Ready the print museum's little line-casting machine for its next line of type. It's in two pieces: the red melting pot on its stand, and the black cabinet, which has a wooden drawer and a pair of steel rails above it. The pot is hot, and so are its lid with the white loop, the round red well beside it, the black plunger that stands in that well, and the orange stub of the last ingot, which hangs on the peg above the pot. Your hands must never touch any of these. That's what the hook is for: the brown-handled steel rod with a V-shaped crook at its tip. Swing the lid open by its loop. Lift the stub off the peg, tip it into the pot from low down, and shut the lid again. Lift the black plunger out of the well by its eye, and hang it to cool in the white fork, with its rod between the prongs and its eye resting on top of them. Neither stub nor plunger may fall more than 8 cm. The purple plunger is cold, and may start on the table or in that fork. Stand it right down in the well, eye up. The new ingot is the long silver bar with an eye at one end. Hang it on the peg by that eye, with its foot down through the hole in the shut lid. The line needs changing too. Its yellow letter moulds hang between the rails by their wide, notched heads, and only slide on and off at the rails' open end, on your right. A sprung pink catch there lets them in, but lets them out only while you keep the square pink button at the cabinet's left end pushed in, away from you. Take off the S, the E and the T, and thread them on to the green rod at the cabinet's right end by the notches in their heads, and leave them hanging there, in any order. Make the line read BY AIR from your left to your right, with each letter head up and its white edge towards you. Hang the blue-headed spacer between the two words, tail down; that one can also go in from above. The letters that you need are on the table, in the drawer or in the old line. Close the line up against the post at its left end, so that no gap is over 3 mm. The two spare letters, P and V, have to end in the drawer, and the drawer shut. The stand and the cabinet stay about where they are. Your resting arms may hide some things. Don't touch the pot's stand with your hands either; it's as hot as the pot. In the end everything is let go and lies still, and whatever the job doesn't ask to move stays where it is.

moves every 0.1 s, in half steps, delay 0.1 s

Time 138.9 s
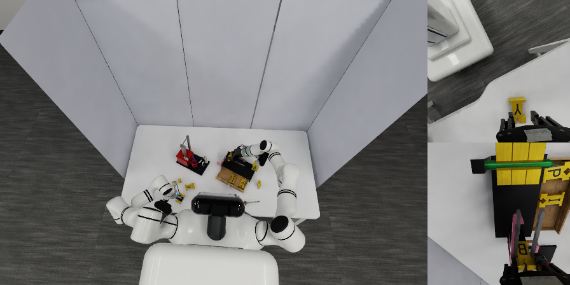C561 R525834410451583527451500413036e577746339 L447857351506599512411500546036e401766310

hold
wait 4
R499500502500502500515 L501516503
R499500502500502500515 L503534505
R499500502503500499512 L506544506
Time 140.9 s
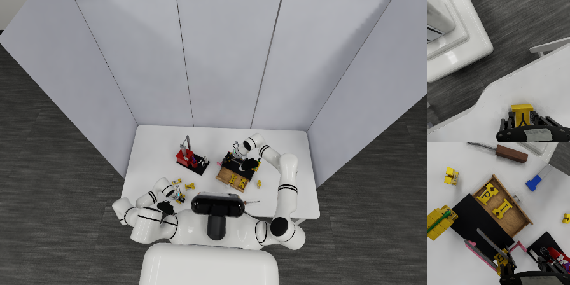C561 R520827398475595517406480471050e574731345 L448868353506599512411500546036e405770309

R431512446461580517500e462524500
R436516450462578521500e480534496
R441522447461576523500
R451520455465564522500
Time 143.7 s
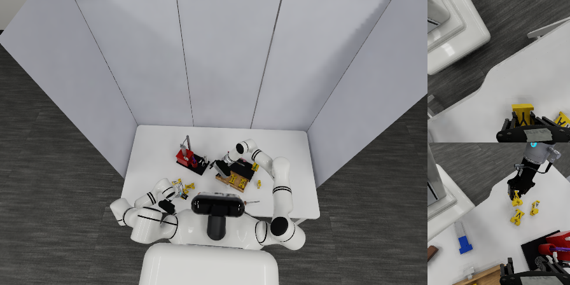C561 R500831382457590501435469569050e568739344 L457859359513596525416497555024e404769307

L616454571552532481490e530534451
L612454570553530486490e542540448
L604458563550524487490
L587466551540520492490
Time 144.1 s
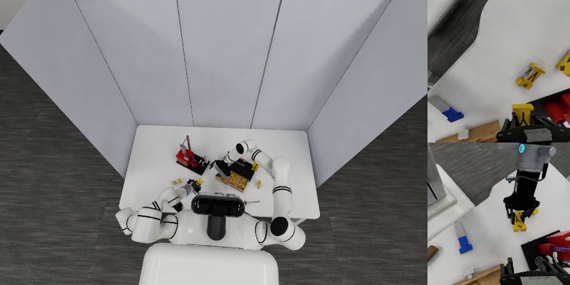C561 R500831382457590501435469569050e568739344 L478850373531579553429482568024e410775300

L571470542533514494490
L547480530523508495490e535518478
L531488516514506496490
L511494510507502498490
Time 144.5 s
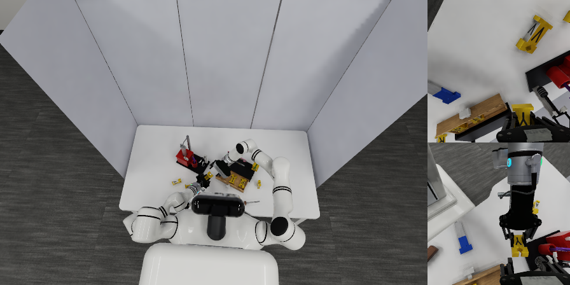C561 R500831382457590501435469569050e568739344 L491845380539566564435471570024e417779295

L504494506
L501496503
L501498503
L503496503
L503496503
L501498503
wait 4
R494514500501502498500
R487528500
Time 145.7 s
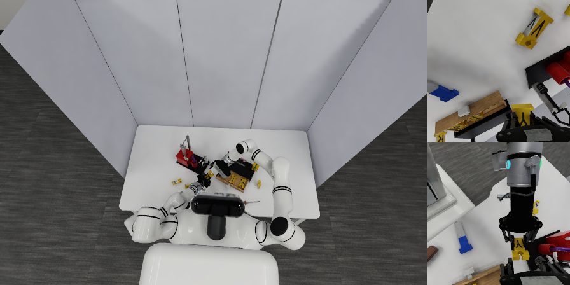C561 R500831383457590501435469569050e568740344 L492845381540564566435469570024e418780294

R482534496503500499500
R482534496
R484528497
R488522498
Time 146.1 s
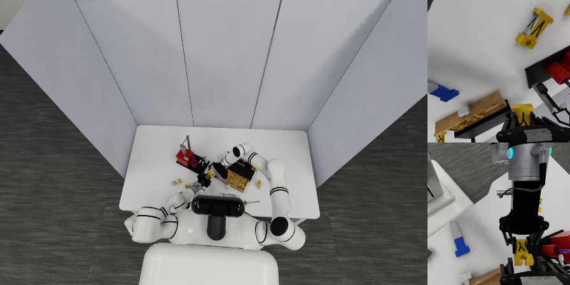C561 R497838383458591502435468569050e564743343 L492845381540564566435469570024e418780294

R492510499
R494502500
hold
R498498499
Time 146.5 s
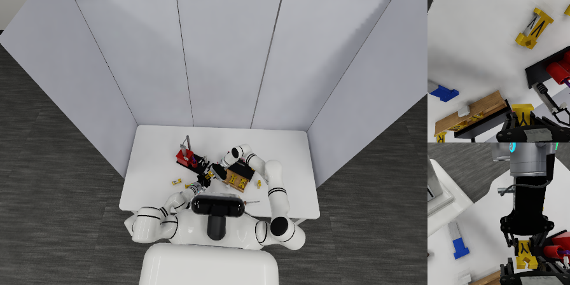C561 R496840382458591502435469570050e562745342 L492845381540564566435469570024e418780294

R497496501500500500475
R497496501500502500475
R499498502500502500483
R500500500500500500489
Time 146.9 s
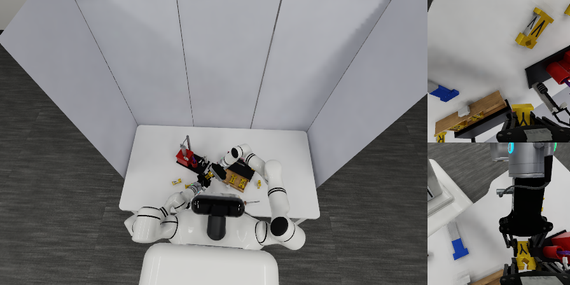C561 R496840382458591502435469570036e561744342 L492845381540564566435469570024e418780294

R500498500500500500489
R500498500500500500489
hold
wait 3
L500500500499500502523
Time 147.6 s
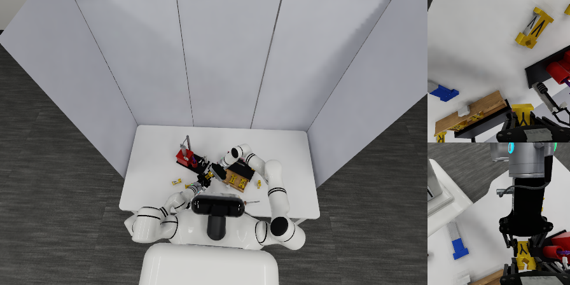C561 R496840382458591502435469570036e562744342 L492845381540564566435469570024e418780294

L500500500499500502523
L500500500500500500517
hold
hold
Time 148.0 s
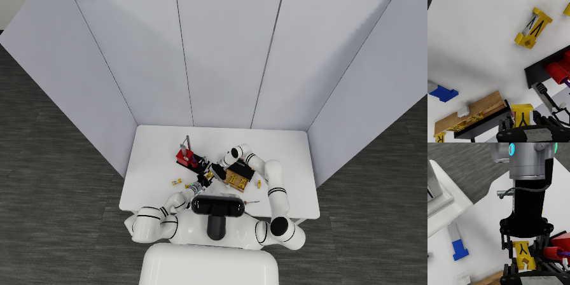C561 R495840382458591502435469570036e562744343 L492845381540564566435469569045e418780294

hold
hold
R508490501 L494490487
R515478500500498500490 L486478477
R533476502513482500490 L483476469498500499500
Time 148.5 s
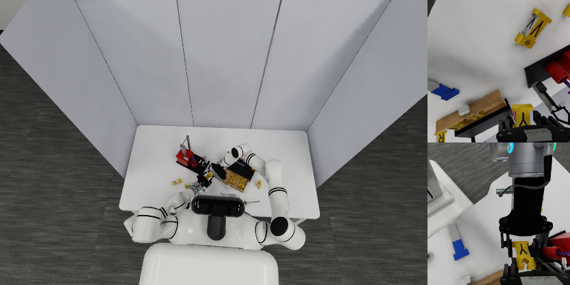C561 R496838382458591502435469569036e564743343 L491843380540564566435469569045e417779293

R547478505521466499490 L483480469496498499500
R573482507537444497490 L502498463479492493500
R591482510547428496490 L520514458464488486500
R607488507552422494490 L545534445443478488492
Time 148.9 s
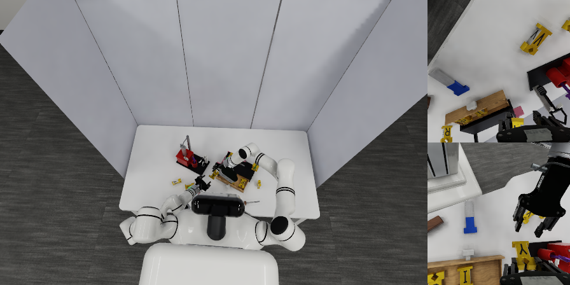C561 R505833382457590507417458536036e576741341 L490841373540569561431479569045e416779292

R608490510555424492490 L561548436425470491492
R606496509554424490490 L575546430430470507494
R606500509554424488490e580514440 L566548433440472525500
R601504505553428486490e569520436 L561536440457478530500
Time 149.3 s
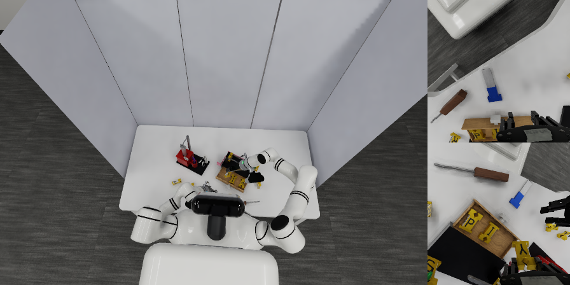C561 R525831384455588517414463464036e595740333 L500851360528591530416508554037e431781307

R599512498549430484490 L549528451469480532500e597440634
R580512499540444486490 L528518473483492526500e567438612
R567510501531458489490 L514508494494498519500
R542508499521470492490 L501506503499498510500
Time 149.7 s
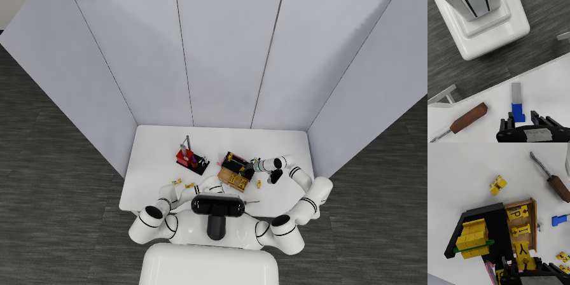C561 R542832385454585525441492420036e605743322 L508857351508599513409502541037e451774326

R530506499512486495490 L504500499
R511504497505494497490 Le498484520
R504500499 Le498484520
L499498508
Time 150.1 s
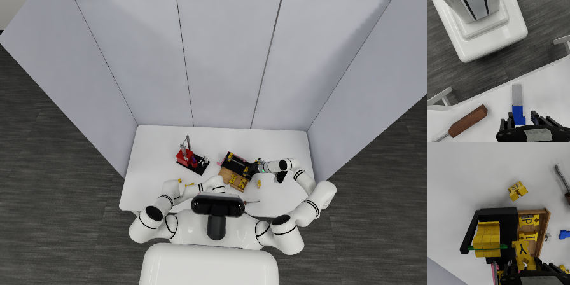C561 R547833385454585527450500414036e608744319 L509857351505599512409500541037e453771330

L499500504
hold
hold
hold
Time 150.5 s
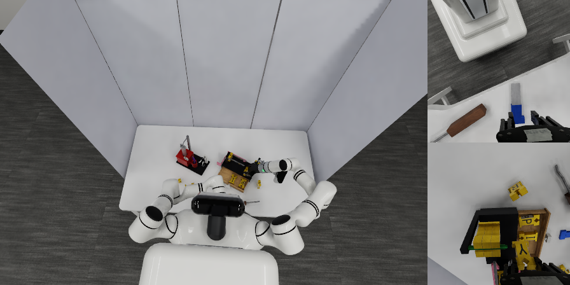C561 R547833385454585527450501414036e608744319 L509857351505599512409500541037e453770331

hold
hold
hold
R505500512
R511500525499500502490
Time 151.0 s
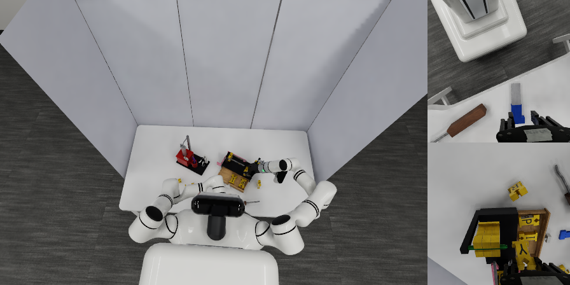C561 R548833386454585527450501413036e607744319 L509857351505599512409500541037e453770331

R514500536
R510502535
R503502528499500504490
R498502520
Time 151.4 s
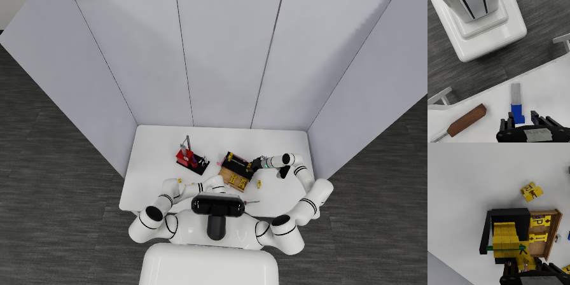C561 R552833393454585527450501413036e605745322 L509857351505599513409500541037e453770331

R489502513
R481500513
R473500512
R469502511
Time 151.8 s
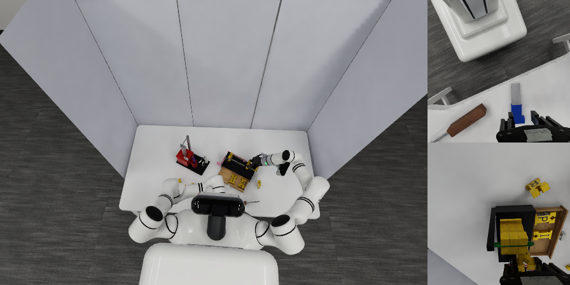C561 R551833396454584527450500414036e602746325 L509857351505599513409500541037e453770331

R467504512
R463502516
R462500519
R462500519
